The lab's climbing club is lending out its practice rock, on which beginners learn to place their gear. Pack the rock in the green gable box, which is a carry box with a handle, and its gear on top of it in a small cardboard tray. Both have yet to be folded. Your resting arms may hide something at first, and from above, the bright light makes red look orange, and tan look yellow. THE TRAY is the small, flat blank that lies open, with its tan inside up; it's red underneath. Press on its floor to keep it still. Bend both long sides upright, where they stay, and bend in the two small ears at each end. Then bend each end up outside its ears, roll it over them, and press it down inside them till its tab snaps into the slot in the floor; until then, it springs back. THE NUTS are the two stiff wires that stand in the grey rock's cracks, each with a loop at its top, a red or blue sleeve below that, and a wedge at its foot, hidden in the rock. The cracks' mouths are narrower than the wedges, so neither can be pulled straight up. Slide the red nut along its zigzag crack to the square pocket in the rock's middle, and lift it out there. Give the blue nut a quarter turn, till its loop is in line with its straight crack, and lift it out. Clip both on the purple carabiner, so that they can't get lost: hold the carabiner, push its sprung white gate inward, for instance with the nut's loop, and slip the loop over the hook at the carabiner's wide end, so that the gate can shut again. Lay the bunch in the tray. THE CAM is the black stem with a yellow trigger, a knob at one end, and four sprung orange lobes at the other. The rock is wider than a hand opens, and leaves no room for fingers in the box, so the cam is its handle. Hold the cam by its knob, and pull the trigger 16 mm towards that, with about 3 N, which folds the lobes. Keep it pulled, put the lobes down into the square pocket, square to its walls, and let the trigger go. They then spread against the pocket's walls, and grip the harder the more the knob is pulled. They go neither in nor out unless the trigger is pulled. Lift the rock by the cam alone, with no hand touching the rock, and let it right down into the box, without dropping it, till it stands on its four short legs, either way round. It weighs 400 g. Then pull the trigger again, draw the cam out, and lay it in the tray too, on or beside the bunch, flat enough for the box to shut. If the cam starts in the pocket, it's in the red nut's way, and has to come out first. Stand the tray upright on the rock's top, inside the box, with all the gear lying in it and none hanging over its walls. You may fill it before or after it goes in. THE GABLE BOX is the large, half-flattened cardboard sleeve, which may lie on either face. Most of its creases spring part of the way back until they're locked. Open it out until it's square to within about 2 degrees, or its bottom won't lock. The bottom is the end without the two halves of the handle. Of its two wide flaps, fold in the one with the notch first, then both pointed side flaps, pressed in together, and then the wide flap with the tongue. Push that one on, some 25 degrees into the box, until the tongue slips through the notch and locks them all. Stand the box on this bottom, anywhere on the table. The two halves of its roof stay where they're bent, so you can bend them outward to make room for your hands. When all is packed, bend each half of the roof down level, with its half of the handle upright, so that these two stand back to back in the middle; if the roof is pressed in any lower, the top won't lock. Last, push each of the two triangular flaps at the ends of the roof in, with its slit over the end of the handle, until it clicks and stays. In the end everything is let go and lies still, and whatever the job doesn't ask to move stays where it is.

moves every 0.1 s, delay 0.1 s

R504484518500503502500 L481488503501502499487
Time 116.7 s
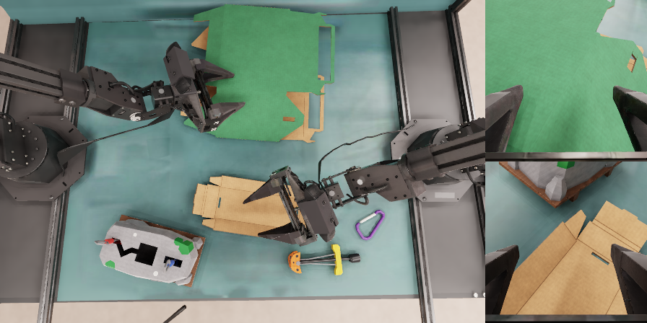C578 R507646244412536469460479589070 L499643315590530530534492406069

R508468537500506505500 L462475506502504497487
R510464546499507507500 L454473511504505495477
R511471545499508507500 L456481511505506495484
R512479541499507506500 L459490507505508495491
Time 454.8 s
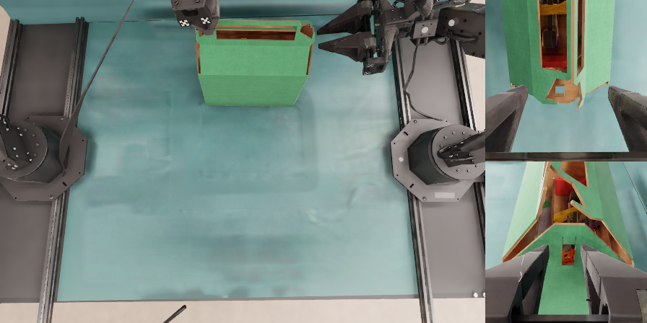C578 R539618330403525500499499600023 L488603329518598498499498400065

R498499501 L501495503
R498501501 L501495503
R499504501498500500500 L501495502
R499504501 L502495502
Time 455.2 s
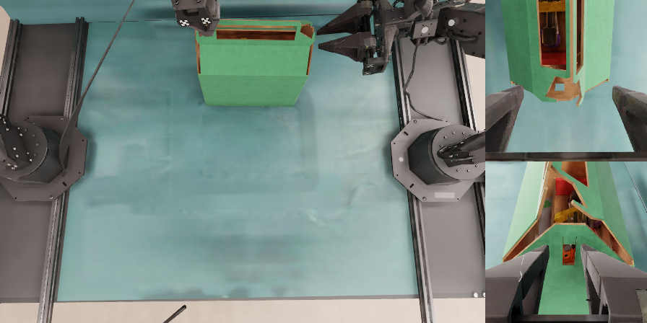C578 R539619329403525499499499600023 L488602329517599498499498400068

R499503501 L502495502
R499502501 L502495502
R499502501 L502496502
R499502501 L502496502
R499502501 L502496502
R499502501 L502496502
R499502501 L502496502
L502496502
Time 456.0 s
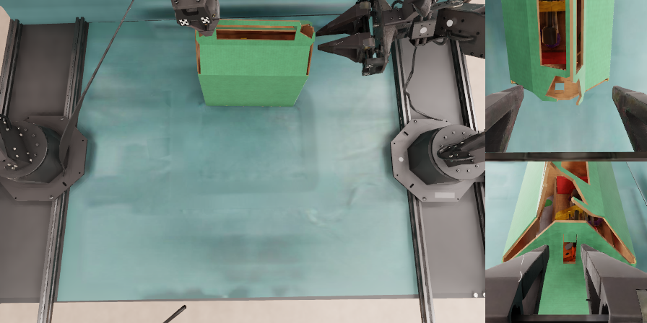C578 R539619329403526499499500600023 L488602329517599498499498400068

L502496502
L502496502
L502496502
L502496502
L501509509
L500523517501500498500
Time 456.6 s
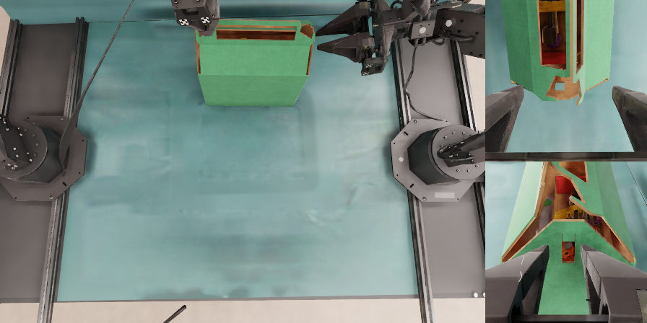C578 R539620330403525499499501600023 L488602329517599498499499400068

L498520516
L497519510502500498489
L499520502502500498489
L500514500502501497487
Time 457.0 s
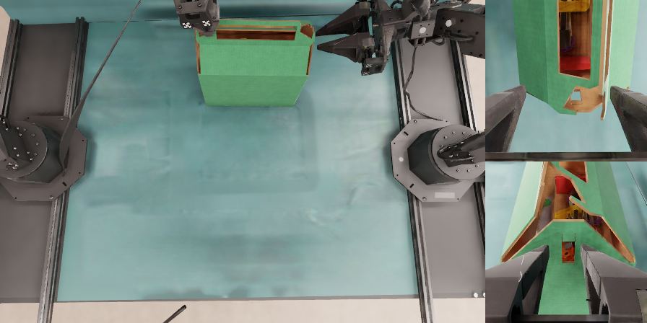C578 R539620330403525499499501600023 L488611333517598498499499400062

L500506499502501497493
L500500499503500498486
L499500500503500498489
L500499500502500498483
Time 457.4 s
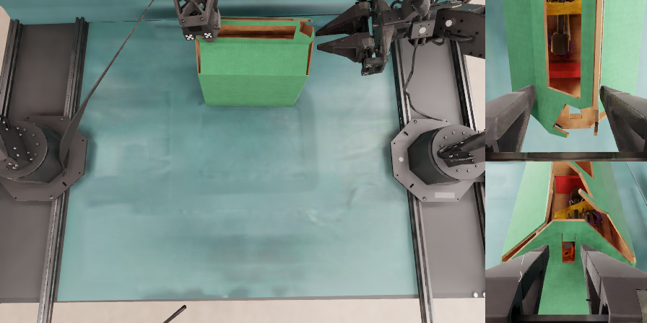C578 R539620330403525499499501600023 L488616333518598498499499400047

L499501501502500498488
L500503501502500498483
L500505501502500499488
L500507501502501499485
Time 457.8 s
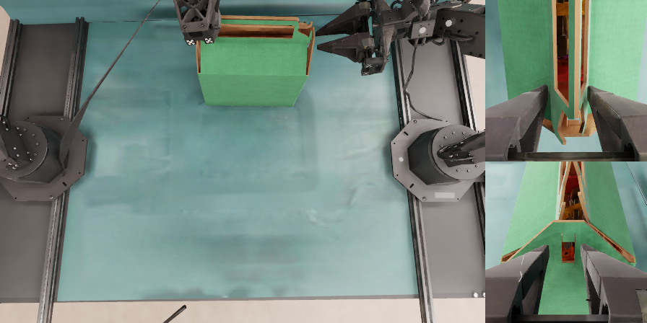C578 R539620330403525499499501600023 L488619333518598499499499400027

L501510501501501499490
L501513501501501500490
L501515502501500500494
L500515503
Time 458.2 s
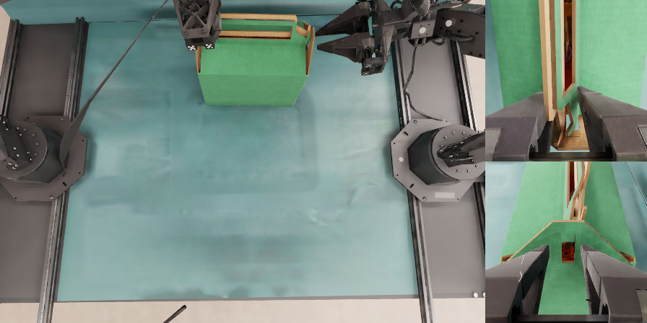C578 R539620330403525499499501600023 L488622332518598498499499400012

L501513502
L501510502
L501509502
L500507502
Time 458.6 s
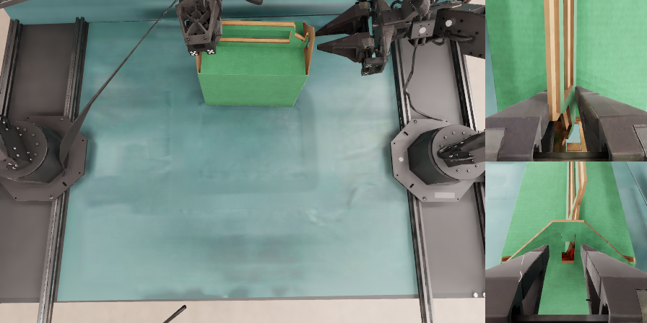C578 R539620330403525499499501600023 L488626332518598498499498400010

L500505502
L500504502501501500489
L500503503501501500489
L500503503
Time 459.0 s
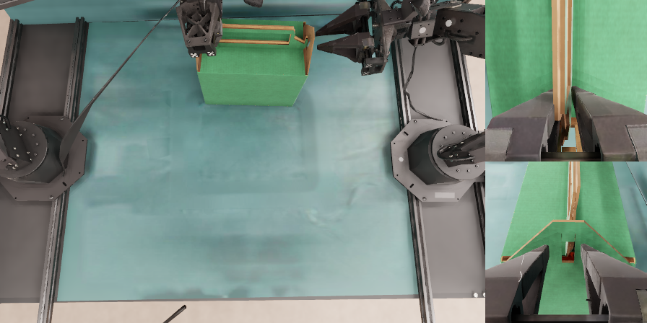C578 R539620330403525499499501600023 L488627332519598498499498400005

L500503503
L500503503
L500503503
L500503503
L501494503502500499514
L502487503502500498511
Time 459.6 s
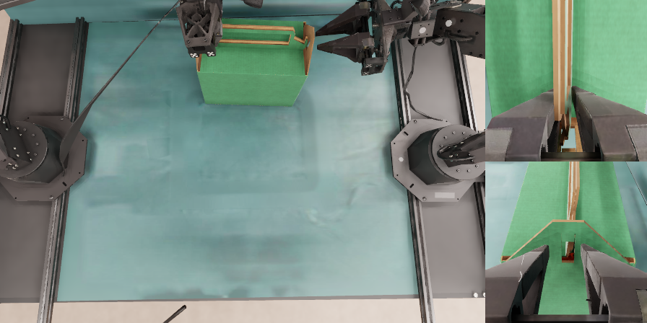C578 R539620330403526499499501600023 L488627332518598499498499400006

L501472502502500498508
L501458502502499497500
L501464501502499497500
L501475501502499497500
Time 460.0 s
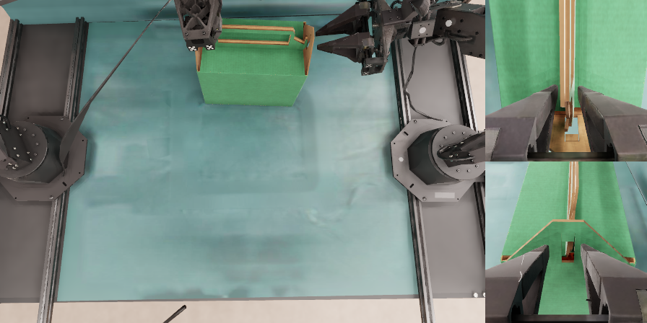C578 R539620330403526499499501600023 L488622333518598499497500400015

L501482500501499497500
L501485499501499497500
L501486500501499497485
L501486500501499497485
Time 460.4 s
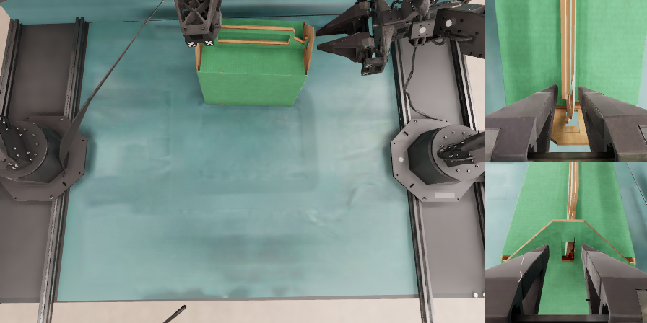C578 R539620330403526499499501600023 L488620333518598499497500400010

L501485500502499496495
L501486500501499497500
L501486500501499497500
L501487500501499497496
L501490499
L502492498501499498496
L502494498
L502498497500500499496
L502498497
L502497498
L502497498
L502497498
L502498498
L502497498
L502498498
L502498498
L502498498
L502498498
L502498498
L501498498
L502498497
L502498495
L502500495
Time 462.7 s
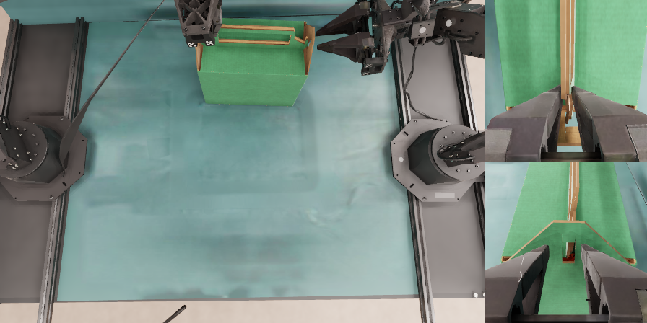C578 R539620330403526499499501600023 L488620333518598500498500400005

L502500496
L501501497
L500500499
hold
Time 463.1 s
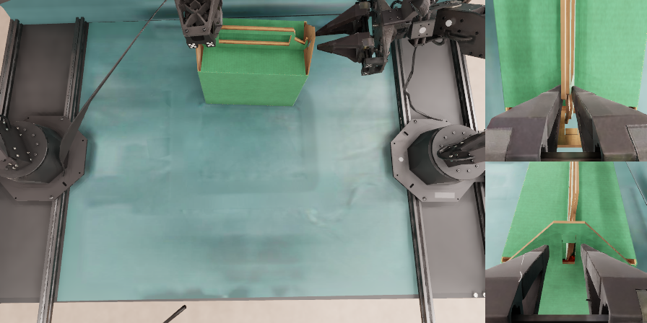C578 R539620330403526499499501600023 L488621333518598500498500400005

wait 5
L501488496501500499496
L502477493502501497496
L503475492502501497496
L502476494502501497496
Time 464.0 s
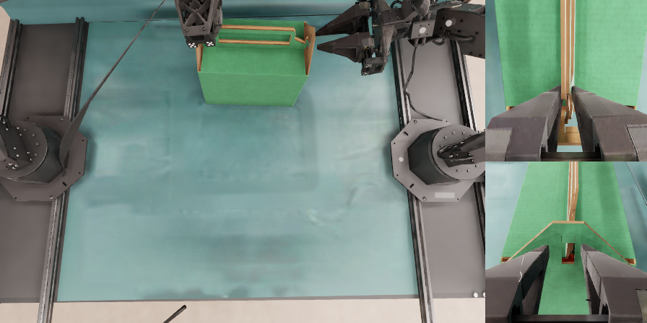C578 R539620330403526499499501600023 L488619333518598500498500400005

L503481495501501497496
L502484497501501497496
L503485497502501497514
L502485498502501497508
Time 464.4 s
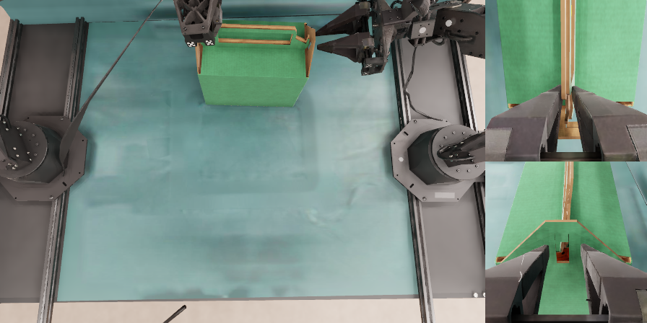C578 R539620330403526499499501600023 L488618332519598499498500400006

L502486499502501497505
L501489500
L501490501
L501490501
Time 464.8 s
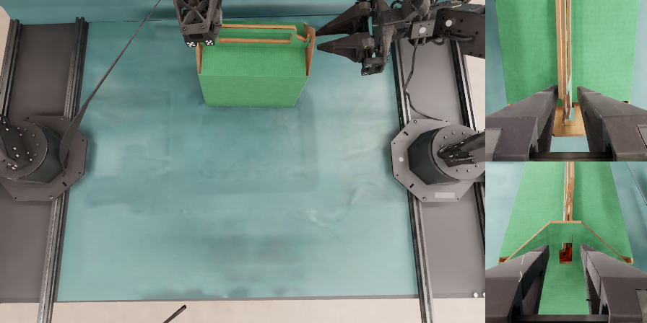C578 R539620330403526499499501600023 L489616331520598500498500400013

L500501501501500499500
L499512500501500500500
L498521500500500501500
L498525500500501502500
L499522501
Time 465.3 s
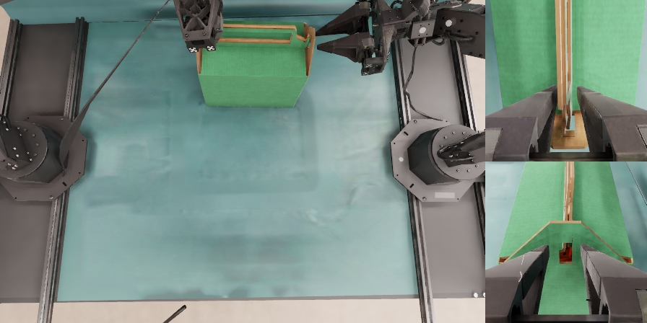C578 R539620330403526499499501600023 L489621331520598500498500400013

L499518501
L499514501
L499511501
L498508501
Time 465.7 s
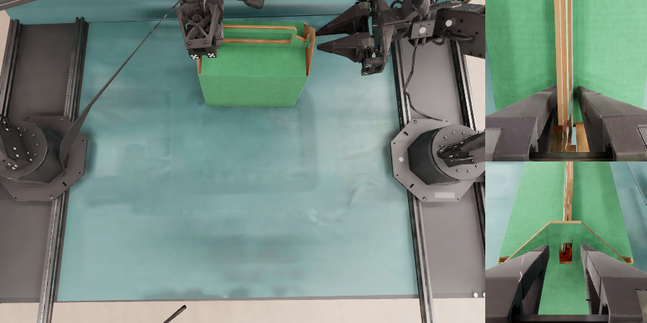C578 R539620330403526499499501600023 L489625331520598500498501400013

L498506501
L499497501500500501500
L500487502501500500500
L500474501
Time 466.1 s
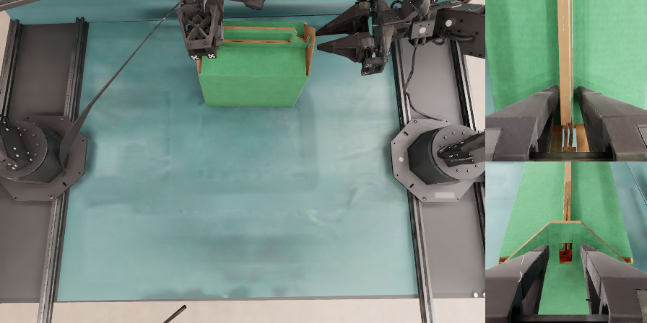C578 R539620330403526499499501600023 L489625331520598500497500400013

L501464502
L501471501
L500481501
L500489501
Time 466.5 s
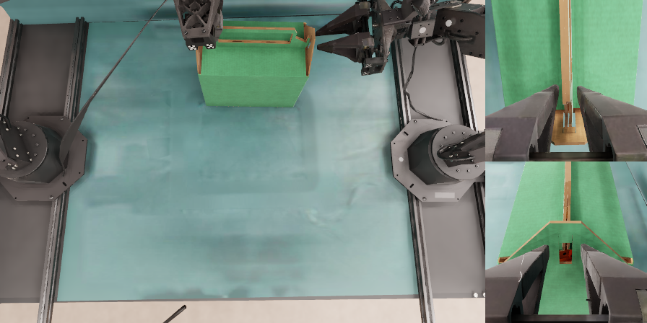C578 R539620330403526499499501600023 L489619331520598499497500400013

L500491501
L500491501502500498486
L500491501502500498486
L500493501501500498495
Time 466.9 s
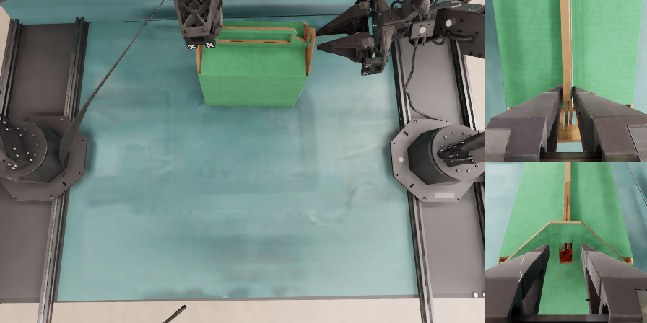C578 R539620330403526499499501600023 L489618331520598500497500400006

L500493501501500498495
L500493501501500498495
L499496501501499499495
L499499502500499500495
L499501502
L498504503500499501495
L498506503499499502495
L498506502
L498506502
L498506502
L498506502
L498506502
L498506502
L499505502
L498503502
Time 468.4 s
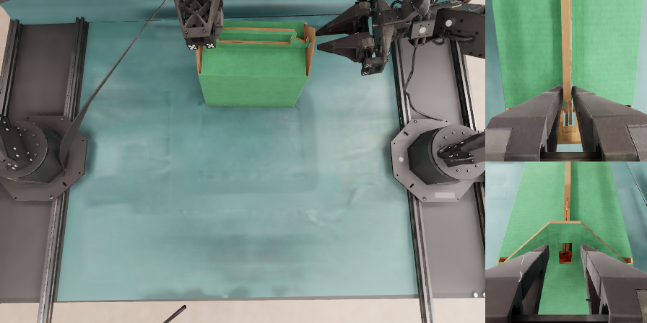C578 R539620330403525499499501600023 L489619331519598499497500400005

L499501502
L499501502
L499500502
L499500502
L499500502
L499500502
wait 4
